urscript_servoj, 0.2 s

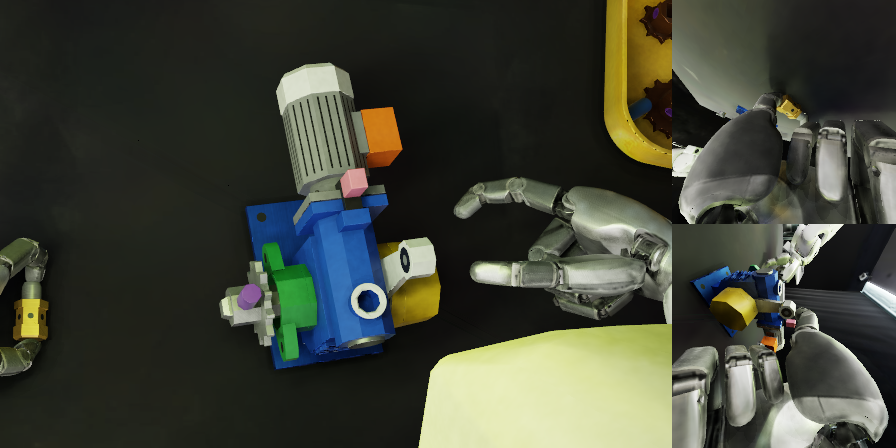R joints 52 -72 17 118 -36 -2 -22, 351 -97 161, -17 91 -38, -71 16 69, 80, tips -59 -52 201, -56 -144 200, -22 -77 100, -1 -79 92, 17 -86 81. L joints 40 -79 9 106 -105 -16 -5, 329 250 11, 3 -39 -92, 100 3 2, 45, tips -50 72 198, -49 128 200, -21 76 100, 0 78 94, 19 84 83. Camera 140 211 900, 29 -24 -93, -3 -97 24
servoj([0.9137, -1.2584, 0.2977, 2.0664, -0.6321, -0.0316, -0.3790]) # right
rq_move(40) # right
set_thumb([-0.059, -0.052, 0.201]) # right
set_index([-0.056, -0.144, 0.200]) # right
set_middle([-0.022, -0.077, 0.100]) # right
set_ring([-0.001, -0.079, 0.092]) # right
set_little([0.017, -0.086, 0.081]) # right
servoj([0.6958, -1.3761, 0.1656, 1.8432, -1.8343, -0.2818, -0.0928]) # left
rq_move(135) # left
set_thumb([-0.050, 0.072, 0.198]) # left
set_index([-0.049, 0.128, 0.200]) # left
set_middle([-0.021, 0.076, 0.100]) # left
set_ring([0.000, 0.078, 0.094]) # left
set_little([0.019, 0.084, 0.083]) # left

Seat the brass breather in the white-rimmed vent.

servoj([0.9972, -1.2291, 0.3127, 2.0660, -0.8272, 0.0744, -0.3942]) # right
rq_move(32) # right
servoj([0.7090, -1.4242, 0.1784, 1.9040, -1.8167, -0.2567, -0.1027]) # left
rq_move(255) # left
set_index([-0.049, 0.128, 0.199]) # left
set_middle([-0.020, 0.076, 0.100]) # left
